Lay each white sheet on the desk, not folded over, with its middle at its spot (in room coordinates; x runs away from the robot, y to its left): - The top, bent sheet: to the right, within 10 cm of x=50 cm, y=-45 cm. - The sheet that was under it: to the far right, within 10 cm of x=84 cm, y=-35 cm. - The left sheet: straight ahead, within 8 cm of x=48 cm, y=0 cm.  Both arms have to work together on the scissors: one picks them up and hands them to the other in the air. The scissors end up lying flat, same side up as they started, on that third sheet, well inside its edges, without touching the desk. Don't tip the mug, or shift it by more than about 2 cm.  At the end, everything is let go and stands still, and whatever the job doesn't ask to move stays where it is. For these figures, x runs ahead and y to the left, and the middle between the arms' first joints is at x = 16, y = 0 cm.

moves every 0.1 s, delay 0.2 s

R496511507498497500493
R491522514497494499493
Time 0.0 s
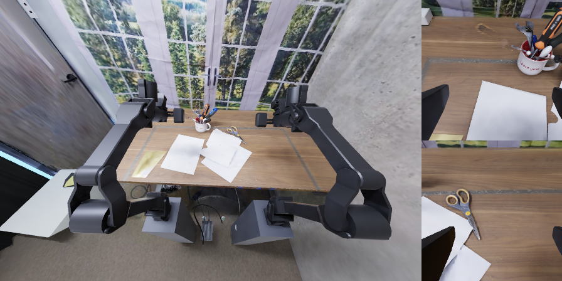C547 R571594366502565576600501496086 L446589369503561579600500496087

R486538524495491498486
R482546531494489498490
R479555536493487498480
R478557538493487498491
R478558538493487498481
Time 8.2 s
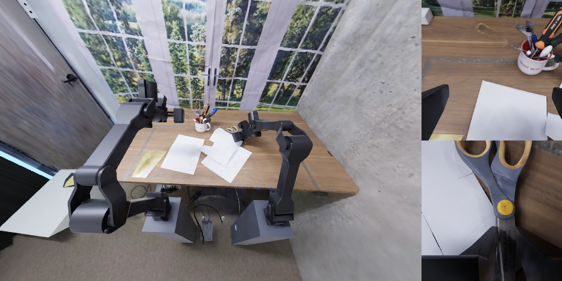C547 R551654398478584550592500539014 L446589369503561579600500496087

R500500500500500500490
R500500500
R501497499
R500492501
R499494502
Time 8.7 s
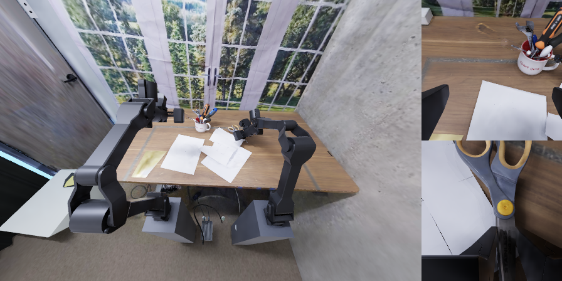C547 R552649397479584550592500539014 L446589369503561579600500496087

R499495502
R499496501
R500487496504498499490 L509503494500506504495
R500480489505497498490 L518507489500513507495
R491473474509491496490 L531512481500523512490
R483470462512486494490 L539515475500529515494
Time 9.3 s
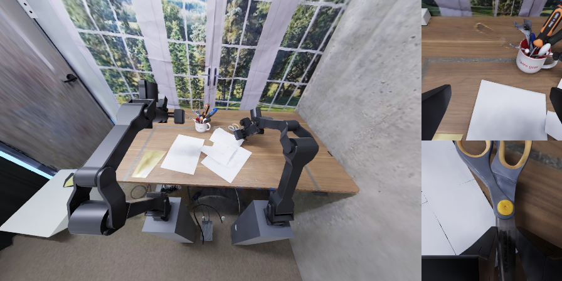C547 R553646396479583552592498540014 L448590368505562579600503492081

R470474451514480493490 L546517471502534517487
R462477447515478493490 L547517469503537518494
R459480444516476493490 L548518469504539518487
R459479444517475494490 L549517468506540518495
R460478445518474495490 L549519468508540517491
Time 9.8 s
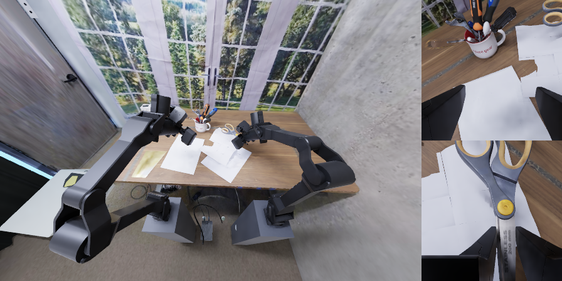C547 R540632375469573561575479563014 L468597354530564571576529442059

R460478444517473495490 L549518468509541516500
R461479446517473496490 L546517470510539514500
R463480448517474497490 L544515471510537512500
R470485459513479498490 L534513477508528509500
R478487470510484499490 L526509483507522507500
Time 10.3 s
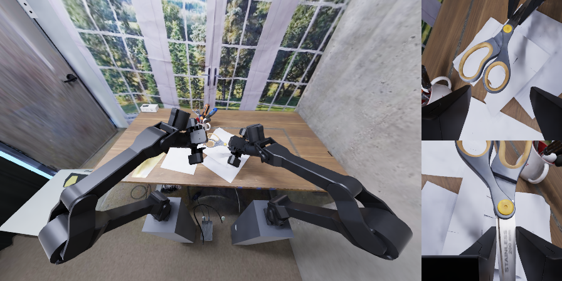C547 R520622348446558561538453579014 L491605339555567551512554416049

R490494485506492500490 L513504492504511503500
R496497495502497500490 L504503497501503501500
R500498500
R500498500
R500499500
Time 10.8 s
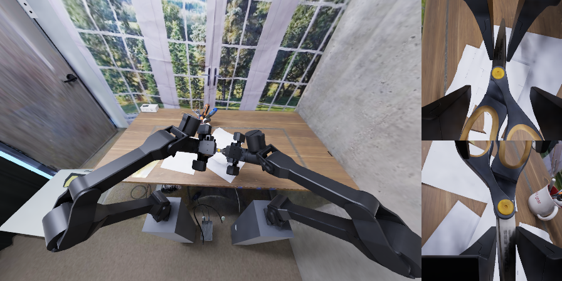C547 R512618337435552556522443579014 L500609333562568541487560421049

hold
L506506504
L511512508500499500500
L513517510500498500500
L512517511500497500500
L508516510
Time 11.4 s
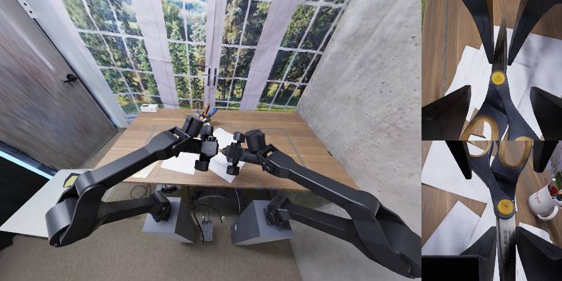C547 R512618337436552556522443579014 L502611334562567541487560421049

L505513509
L502508505500499500460
L501503502500499500460
L500500501500500500465
L499501500499500500478
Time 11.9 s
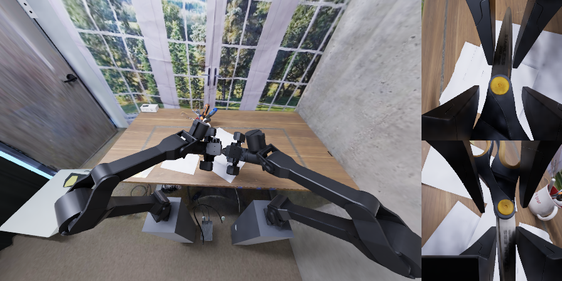C547 R512618337435552556522443579014 L506617338560567543490560421035

L499501500500500500479
L500500500500500500479
L500502500
L500501500
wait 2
R500500501501500500525
R500500500500500500525
R500500500500500500523
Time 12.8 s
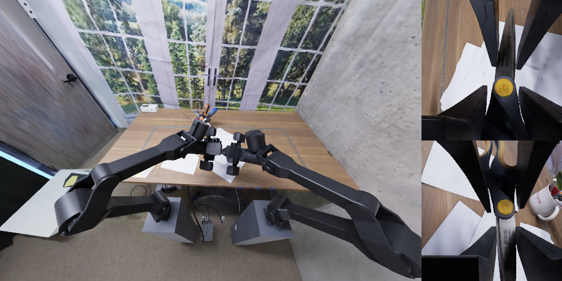C547 R512618337435552555522443579014 L506617339561566543490561421022

R500502499
L501498500
hold
L500498500
hold
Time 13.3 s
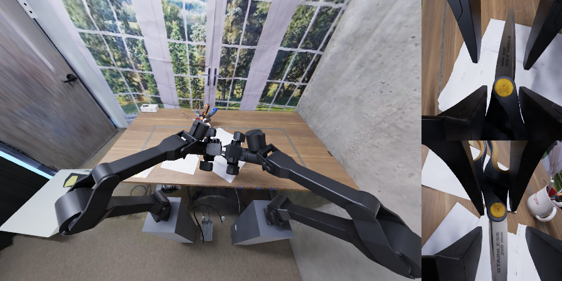C547 R512617337435552556522443579038 L506618338560567543490560421022

R507496495500500500509
R515491489500500500509
R522494499495509502505 L490497501498496499490
R524499511490518503500 L481496502495491497490
R522509529484529505494 L465495504492483495490
R518516541482535507500 L455495504489477493490
R516519547483537508492 L443501505487470491490
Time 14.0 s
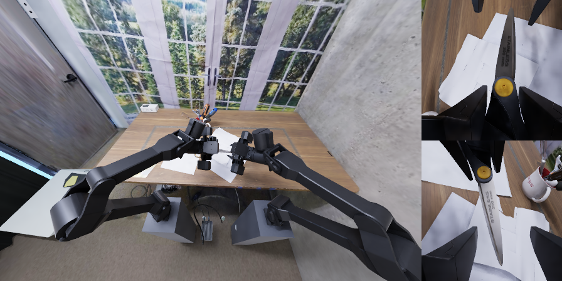C547 R521616339444556561537451579045 L500616339558567546499557418022

R516519547484536508500 L437507505486466489490
R515519547486535509492 L434511505486463487490
R516519546487535509500 L435512505487462486490
R516518546489535509500 L435512505489460485490
R515519546490535508500 L435512504491458485490
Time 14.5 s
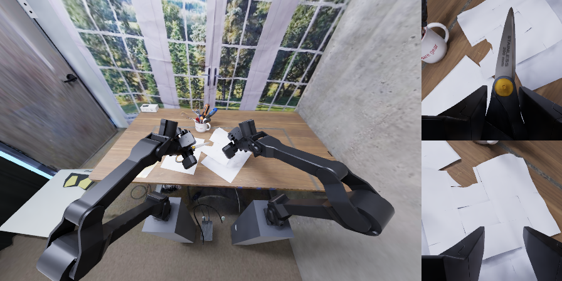C547 R529626361477569568584478550032 L471617342541570559554534423022

R515519546491535508500 L439512504492460486490
R516518546492534507500 L443511503494463486481
R516519545494533507500 L456508503496472488481
R515520544496533506500 L467506502497479491481
R512516536497527504500 L485504501498489495490
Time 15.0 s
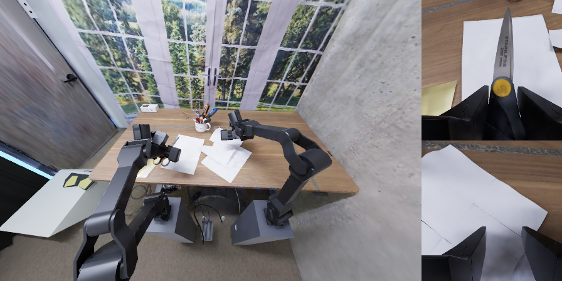C547 R536635382506578562600493500031 L443622344516571568595509469020

R509513527498520503500 L495502500499496498490
R504506514500509502500
R501501505500503501500
hold
hold
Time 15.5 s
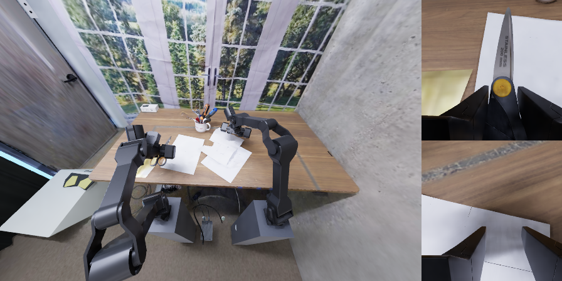C547 R542643397524582552592498460031 L435623345508572569599501487020

hold
hold
R500509499
R501519499
R502527499
R502528499
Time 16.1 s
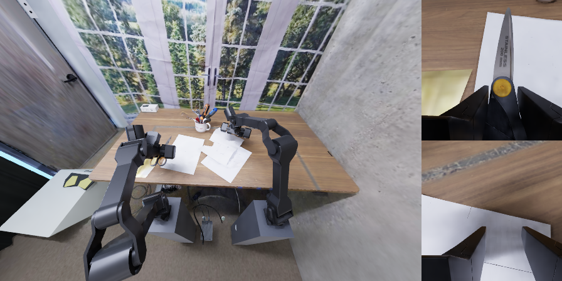C547 R542645397524582552592498460031 L435624345509572569599500487020

R500522500
R500516500
R501511500
R501509500
R508505501
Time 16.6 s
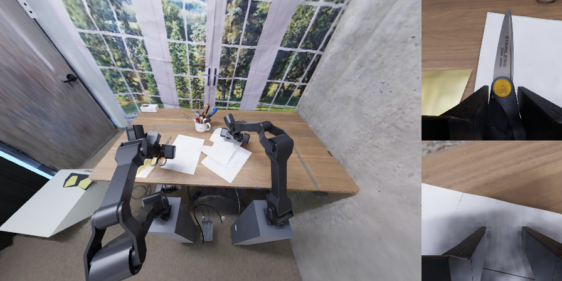C547 R543655397524582552592498460031 L435624345509572569599501487020

R517502502
R532502504
R540502505
R551502504499499500500
R557502501
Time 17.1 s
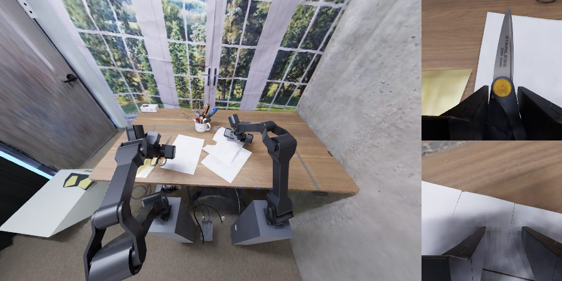C547 R551657398524582553592499460031 L435624345509572568599500487020

R560502498499499499500
R560502495
R559503491498499500500
R559503489
R558502485
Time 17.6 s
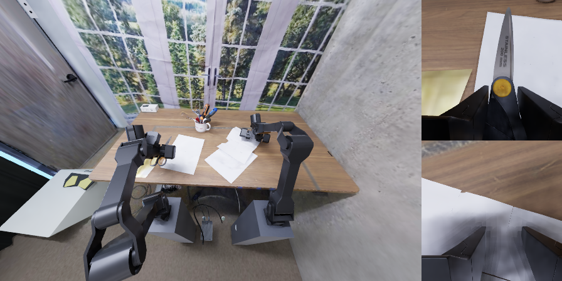C547 R579657398523582552592499461031 L435624345509572568599500487020

R557502483499499499500
R557502480
R555502479
R554503475
R553502474499499500500
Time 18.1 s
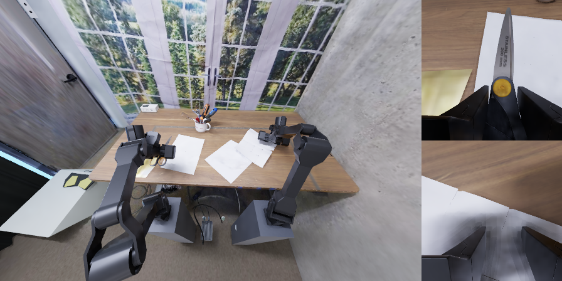C547 R604657391522583552593499463031 L435624345509572568599500487020

R553502472
R552502471
R551502469
R550501469
R545501471500499499500
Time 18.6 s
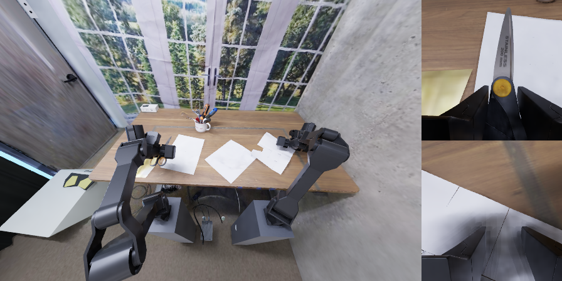C547 R634657377521583552593500464031 L435624345509572569599500487020

R539501473
R528501479
R521502484
R511494492
R503486497
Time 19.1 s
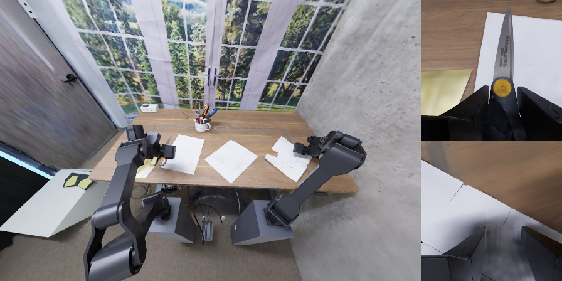C547 R653657364521582553593499464031 L435624345509572569599500487020

R500472499
R500462500
R500466500
R500475500
R500488499
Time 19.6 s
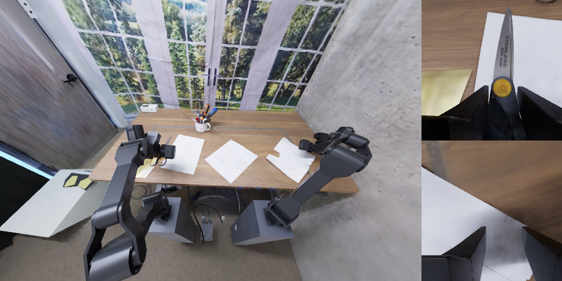C547 R654646363520583552593499464031 L435624345509572569599500487020

R500495500
hold
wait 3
R486501498500499500500
R473501497501498500500
R454503496501496500508
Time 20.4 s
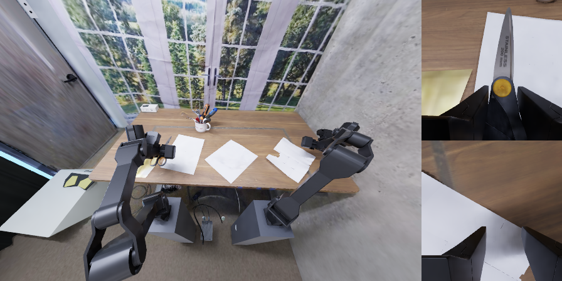C547 R654641363520583552594499465031 L435624345509572569599500487020

R444503495501495499508
R435503494501494499511
R433503494501493499505
R432503493501491500510
R432502493501490500506
